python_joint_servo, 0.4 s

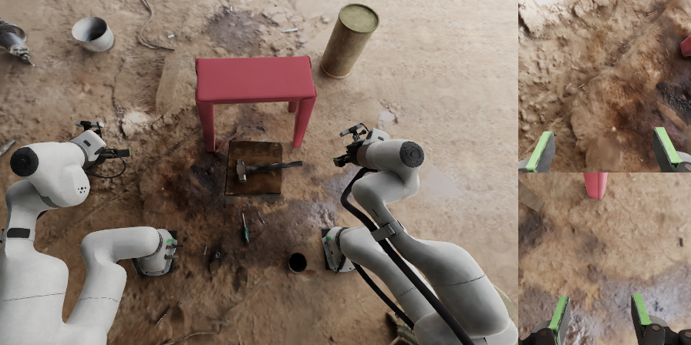R joints 15 -59 1 -158 1 122 -11, 334 -382 379, 37 10 -92, 45 -89 9, 60. L joints 4 -63 7 -161 1 125 10, 344 527 387, 47 -2 -88, 0 -100 3, 91. Camera -1 4 1175, 31 -4 -95, -1 -100 4
right.servo_j([0.258, -1.031, 0.020, -2.763, 0.017, 2.123, -0.188])
right.gripper.move(0.060)
left.servo_j([0.075, -1.102, 0.119, -2.802, 0.015, 2.182, 0.180])
left.gripper.move(0.091)

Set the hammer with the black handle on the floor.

right.servo_j([0.467, -0.737, 0.110, -2.550, 0.065, 2.069, -0.341])
